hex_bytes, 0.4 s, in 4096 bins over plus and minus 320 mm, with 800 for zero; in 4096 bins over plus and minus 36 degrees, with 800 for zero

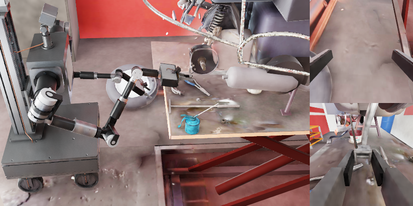R 189 1169 1688, 98 18 6, 6 0 -100, 20. L -40 1692 2247, 71 69 10, 13 2 -99, 82. Base. Camera 1297, 0 62 78, 100 0 0

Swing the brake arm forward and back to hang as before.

80980184D802981800D1F800800800800800800000800800800
